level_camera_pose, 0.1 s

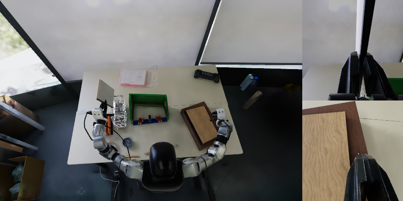R 417 1072 465, -13 67 73, 99 1 16, 0. L -270 791 437, 6 -14 99, 100 -3 -6, 6. Camera 1175, -2 87 49, 100 2 0
R604768366487567573599501516000 L432698359506486599600497494006

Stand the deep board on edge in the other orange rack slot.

L425697360502492600599488497000
